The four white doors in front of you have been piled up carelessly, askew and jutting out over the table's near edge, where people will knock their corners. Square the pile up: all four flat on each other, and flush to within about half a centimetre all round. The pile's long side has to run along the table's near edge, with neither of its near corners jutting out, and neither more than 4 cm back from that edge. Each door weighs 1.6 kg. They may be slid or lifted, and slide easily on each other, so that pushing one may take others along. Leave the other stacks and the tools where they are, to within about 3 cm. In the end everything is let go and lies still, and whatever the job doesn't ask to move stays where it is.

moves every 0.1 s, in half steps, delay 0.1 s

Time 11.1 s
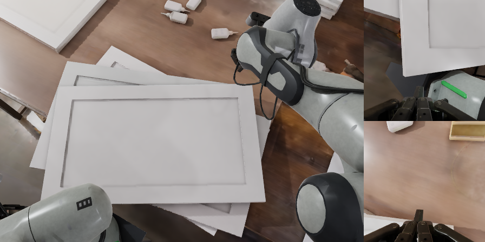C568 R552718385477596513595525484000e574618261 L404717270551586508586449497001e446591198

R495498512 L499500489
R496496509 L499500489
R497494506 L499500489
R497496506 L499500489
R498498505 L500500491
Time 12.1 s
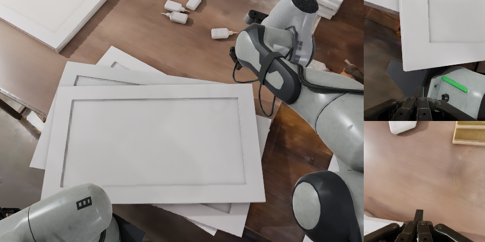C568 R552718387477596513596525486000e574620262 L403717268551586506586449496001e447591198

L500498504
L500498504
L500498504
L500498504
L500498504
L500498504e501484518
Le500462541
Le501444565
Le498426590
L506510494e493414609
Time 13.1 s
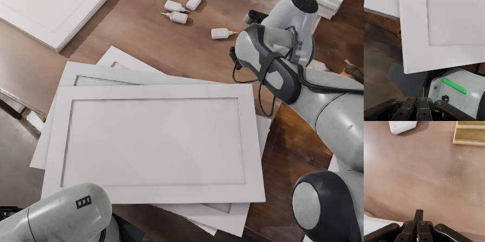C568 R551718387477596513596525486000e574620262 L403715270550586509587450494001e448590200

L509518486492500498500e483410620
L510520481491500496500e478416623
L508516482491500496500e478428619
L504510486494500497500e485442611
L499502494e495456600
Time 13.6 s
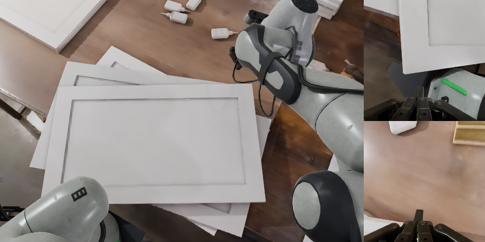C568 R551718387477596513596525486000e574620262 L404717269551586507586450496001e448577219

L496496500e504466591
L496494505e512474585
L494492506
L497494506
L498496508
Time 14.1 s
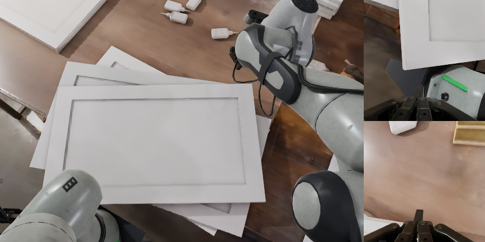C568 R551717387477596513596525486000e574620262 L404717267551586505586449496001e447570235

L501498511
L501498511
L501498506
L502498504
hold
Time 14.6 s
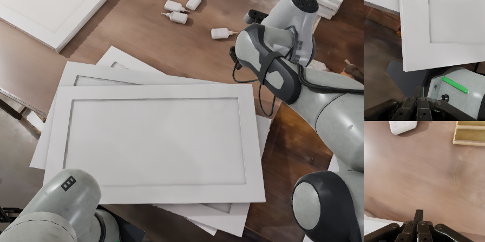C568 R551717387477596513596525486000e574620262 L403717268551586506586449496001e448570236

hold
hold
hold
hold
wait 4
R498522496 L507518501
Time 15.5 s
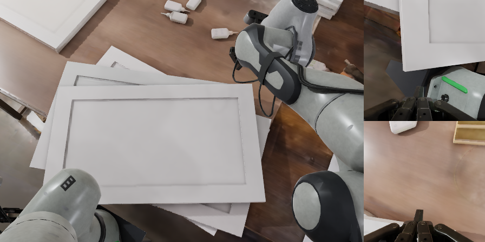C568 R551717387477597513596525486000e574620262 L404717268551586506586449496001e448570237

R497544495 L514536501502500499500
R495554496 L520546503
R496558500500500500500 L528552501501500493500
R498550505 L533550498498502488500
R499544510 L536550494497502486500
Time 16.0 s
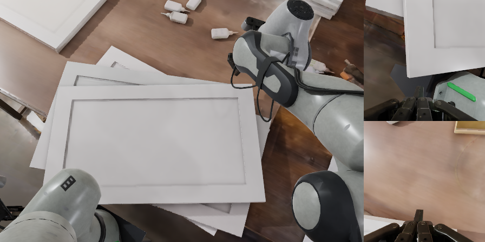C568 R550723384477597511596524486000e574621262 L403720271547587510588453496001e447570237

R499540514 L535548497494504485500
R499536514503500501500 L535548497494504485500
R498532513500498500500 L518540516494508489500
R499528510 L499532532494510494500
R498524508498498501500 L480526547495514498500
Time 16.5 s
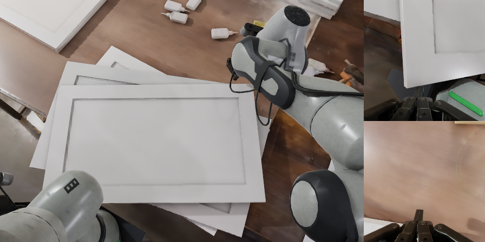C568 R550728382477597509596524485000e574623263 L406725276550585513586450494001e437569243

R497522506 L462522557495516503500
R496522505496498502500 L449518562493518504500
R497522504 L443520563494518506500
R496524502495500503500 L438520563494518506500
R496524502 L438522563494518506500
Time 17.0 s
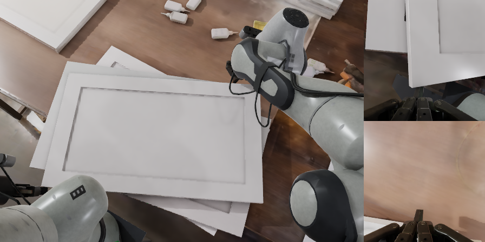C568 R550730380477597507596524485000e574623263 L401726289548587511588454486001e431568250

R496524502495500503500 L437524564492518507500
R495522503495500503500 L438526566493516508500
R503520494495502503500 L456534549494514506500
R511516487496504502500 L478544530493514504500
R522516465496508502500 L499552510491514500500
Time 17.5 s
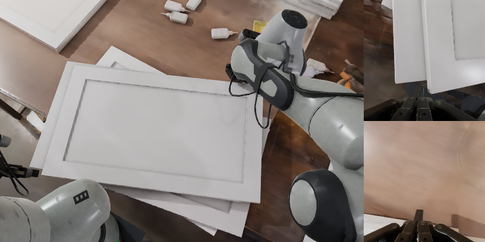C568 R550732379476597504596524485000e574623263 L393726300544589509589459480001e426569258

R534514445496512502500 L509556500493514499500
R542512423495514503500 L513554500493514499500
R545510403493516504500 L522560499491516500500
R546512388489516506500 L531562499489518501500
R500500500500500500500 L500500500500500500500
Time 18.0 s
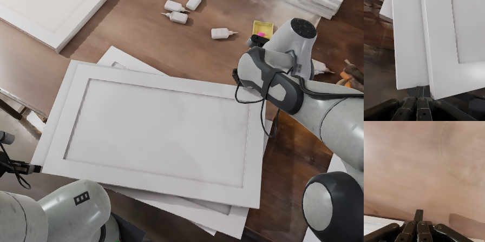C568 R556732373477597507595524480000e577617261 L393728303543590511588461474001e424569262

R500500500500500500500 L500500500
R487502518 L500500496
R487506518 L500500496
R493508517 L501500497
R493508517 L501500497
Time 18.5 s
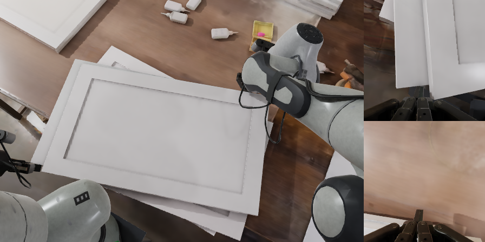C568 R558731370478597506595523479000e578613258 L393728304543590511588461473001e424569262

R495508516 L501500497
R497508515
R499506512
R502504508 L504500500
L504500500
